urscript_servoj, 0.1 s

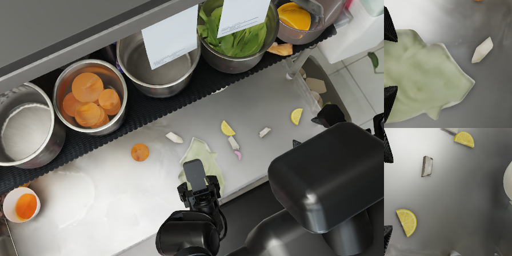R joints 23 -76 42 -136 -61 12 -41, 214 -216 75, 52 20 -83, 35 -94 0, 79. L joints 32 18 -17 -133 33 62 33, 227 118 18, 45 -11 -89, -18 -98 3, 55. Camera 105 194 1273, 21 -11 -97, -45 -89 0
servoj([0.4019, -1.3274, 0.7323, -2.3783, -1.0663, 0.2035, -0.7151]) # right
rq_move(42) # right
servoj([0.5577, 0.3143, -0.3024, -2.3291, 0.5767, 1.0740, 0.5684]) # left
rq_move(106) # left

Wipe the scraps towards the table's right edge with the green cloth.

rq_move(40) # right
servoj([0.6299, 0.3778, -0.2112, -2.3381, 0.5920, 1.0237, 0.5192]) # left
rq_move(117) # left
